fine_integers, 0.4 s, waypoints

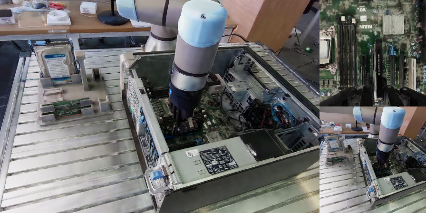R 460 -105 70, 0 6 -100, 100 1 0, 16. Camera 757 -307 504, -63 29 -72, 30 95 12
45991,-10503,6956,-21839,-21953,-649,1572

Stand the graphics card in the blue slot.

45948,-10678,6968,-21879,-21989,-504,3405
